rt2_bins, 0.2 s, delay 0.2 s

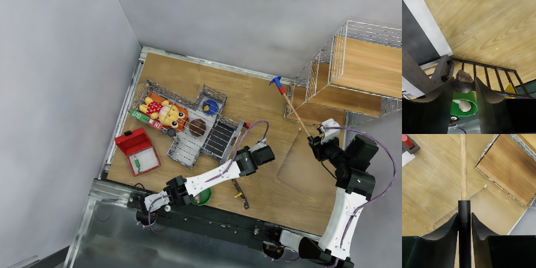R 403 -296 274, 62 37 -69, 62 -77 13, 18. L 268 -56 123, 19 -11 -98, -57 -82 -2, 30. Camera 172 93 1117, 19 4 -98, 23 -97 0

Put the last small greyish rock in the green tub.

0 128 128 128 128 128 128 255 111 143 127 127 126 103 255
